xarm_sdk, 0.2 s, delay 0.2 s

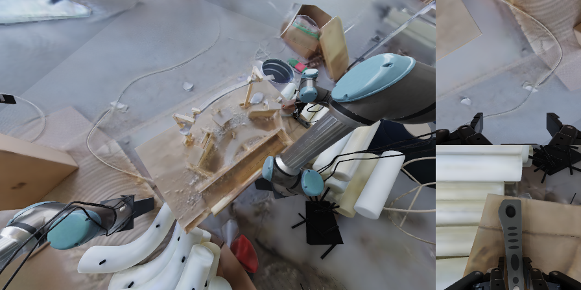R 437 -731 21, -37 -28 -88, -60 80 -1, 28. L 380 534 434, 49 0 -87, 0 100 0, 88. Camera 74 -3 765, 29 -13 -95, -17 -98 9
right.set_servo_cartesian([437.1, -731.2, 21.0, -179.6, -28.0, -143.5])
right.set_gripper_position(274)
left.set_servo_cartesian([379.9, 533.9, 434.4, 179.8, 29.4, 180.0])
left.set_gripper_position(850)

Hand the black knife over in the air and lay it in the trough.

right.set_servo_cartesian([435.7, -730.9, 61.9, -179.6, -28.0, -143.6])
right.set_gripper_position(0)
